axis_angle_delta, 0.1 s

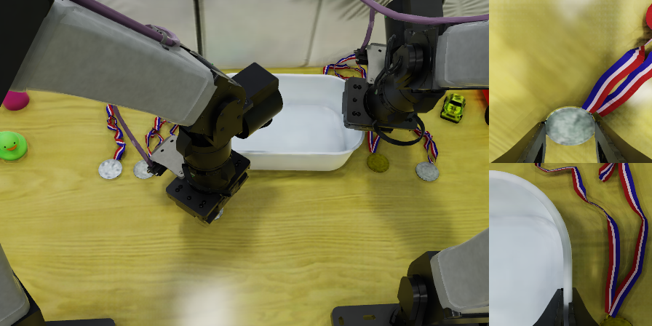R 317 -217 54, 43 9 -90, -6 -99 -13, 2. L 192 15 13, 0 0 -100, 78 -62 0, 35. Camera -86 -3 556, 54 -5 -84, -5 -100 3

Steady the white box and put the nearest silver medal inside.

right gripper: 0.0
left position: -0.6 0.2 -0.4; rotation: 0.69 0.72 0.00 0.9; gripper: 0.0
